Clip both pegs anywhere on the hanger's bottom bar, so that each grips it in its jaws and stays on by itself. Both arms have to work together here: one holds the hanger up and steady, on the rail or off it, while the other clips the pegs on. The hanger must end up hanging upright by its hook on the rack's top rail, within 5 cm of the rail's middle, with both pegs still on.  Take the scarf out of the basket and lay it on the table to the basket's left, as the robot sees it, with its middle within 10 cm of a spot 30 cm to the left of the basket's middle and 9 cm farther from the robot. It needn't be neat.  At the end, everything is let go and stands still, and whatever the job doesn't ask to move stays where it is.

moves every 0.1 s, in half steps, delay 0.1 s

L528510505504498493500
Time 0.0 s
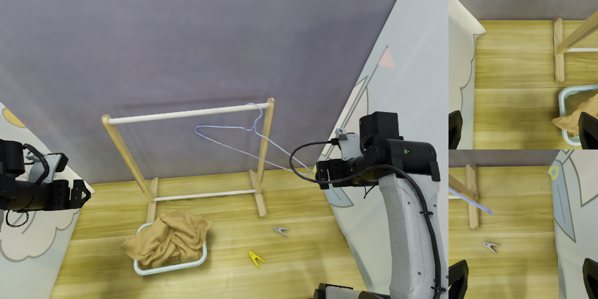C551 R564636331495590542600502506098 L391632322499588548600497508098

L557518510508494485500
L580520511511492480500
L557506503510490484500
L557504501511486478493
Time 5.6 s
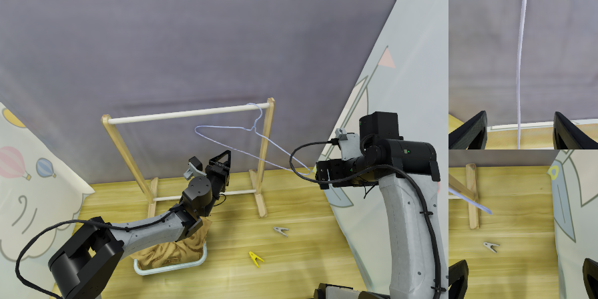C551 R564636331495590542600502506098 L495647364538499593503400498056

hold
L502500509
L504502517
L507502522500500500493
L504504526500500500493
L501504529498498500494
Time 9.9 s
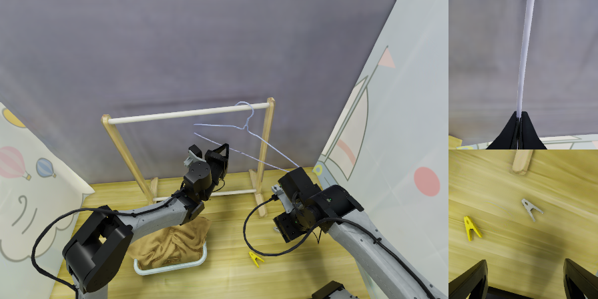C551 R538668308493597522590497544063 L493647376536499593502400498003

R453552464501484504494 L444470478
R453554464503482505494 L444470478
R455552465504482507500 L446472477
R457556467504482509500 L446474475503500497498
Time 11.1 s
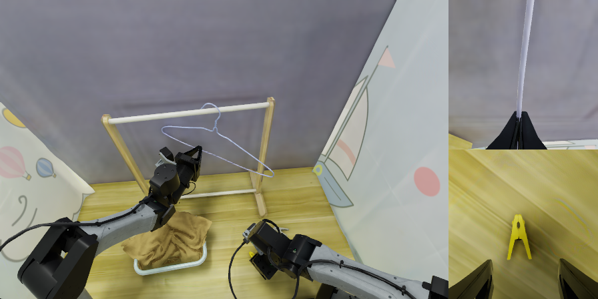C551 R521698295478595522574502567056 L471645373535500594503400499003

R497508495 L473480477
R497502497 L475484477
R496500499 L476486478
L479486476
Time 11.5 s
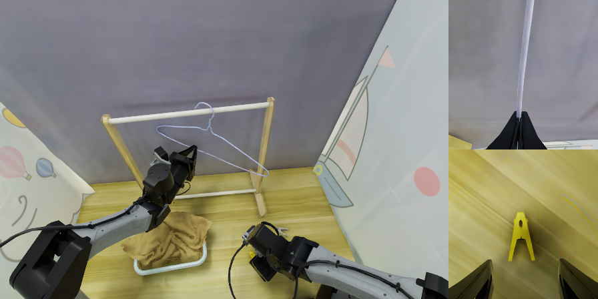C551 R521700294478595522574502567056 L467644373535500594503400499003

L479486476
L479484476
L482484479
L488482481
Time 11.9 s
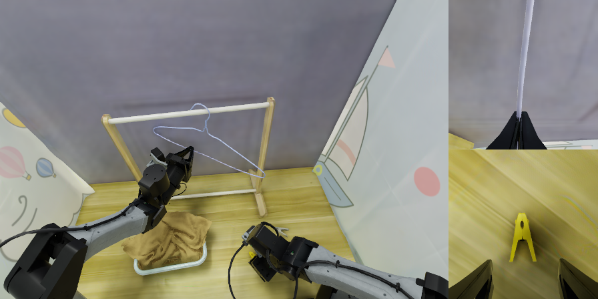C551 R520700294478595522574502567056 L465645372535501594503400499003

L493482480
L494482480
L494484480
L494484480
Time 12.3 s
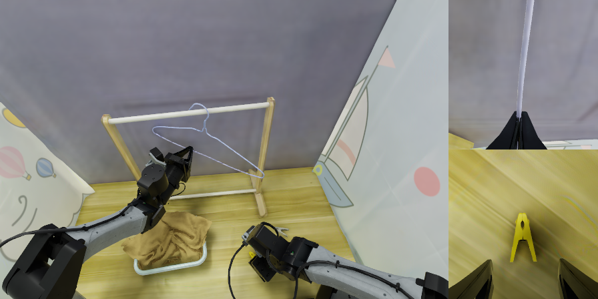C551 R520700294478595522574502567056 L464645372536501593503400499003

L495484485
L500490492
L501498496
hold
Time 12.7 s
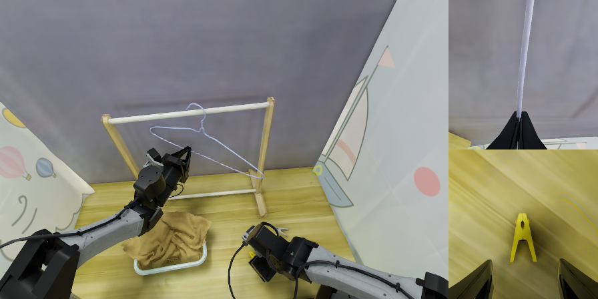C551 R520700294478595522574502567056 L463642370536499593502400498003

hold
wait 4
R498508500
R498518500
R500526498
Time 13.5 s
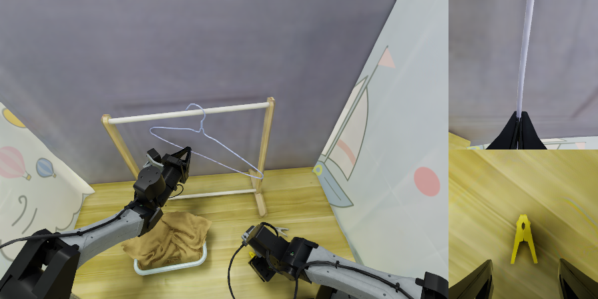C551 R520700294477595522574502567056 L463642370536499593502400498003

R502528499
R502518499
R502516499
R500516500
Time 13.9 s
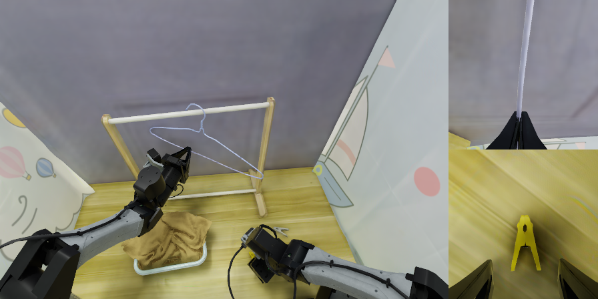C551 R519704294477595522574503567056 L463642370536499593502400498003

R502518499
R504518499
R504518499
R504518499
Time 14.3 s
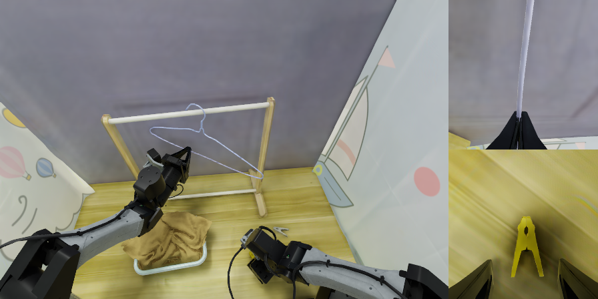C551 R519706294476595522574503567056 L463642370536499593502400498003

R504512499
R504508499
R502504500500500498460
R502502500500500498460
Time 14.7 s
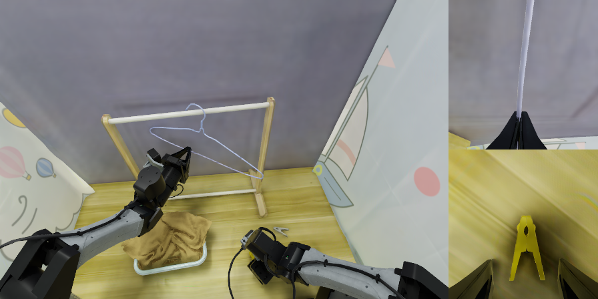C551 R519708294477595522574502567045 L463642370536499593502400498003

R502502500500500498465
R502502500500500498482
R502502500500500498487
R502502500500500498487
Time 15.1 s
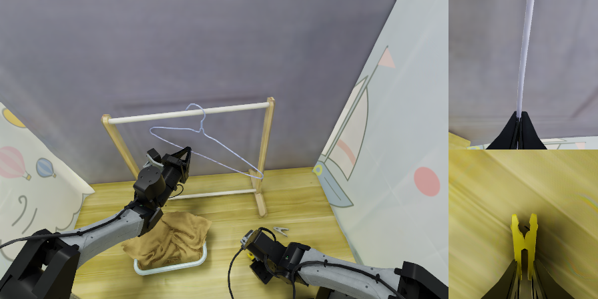C551 R519708294477595523574502567014 L463642370536499593502400498003

R502502500498500500487
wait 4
R498456501499504506490
R495410505499510512490
R468386531501520529490
R432378562509528547490
R428404567505532548490
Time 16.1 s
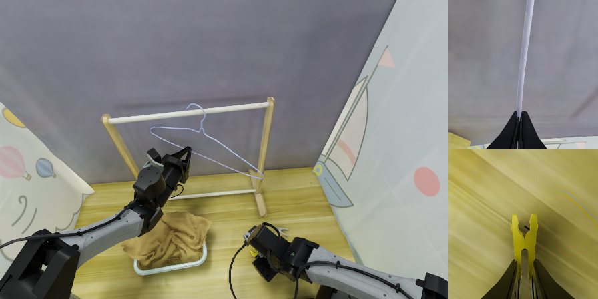C551 R520699295476594523578505563014 L463642370536499593502400498003

R431426564503532548490
R448446547502524535490
R449450541500524535490
R442444546503528540490
